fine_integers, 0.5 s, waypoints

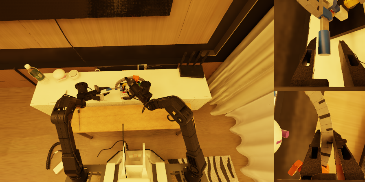R 497 48 233, 80 58 -15, 3 21 98, 16. L 473 191 129, 47 -82 -33, -67 -8 -74, 31. Camera 34 -14 982, 45 0 -89, -1 -100 0
49691,4761,23273,7599,18163,14508,1641,47325,19103,12883,14037,-20716,17640,3113

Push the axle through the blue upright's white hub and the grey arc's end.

48232,4851,23055,6699,17391,14764,0,47340,19189,13208,14019,-20765,17679,3032
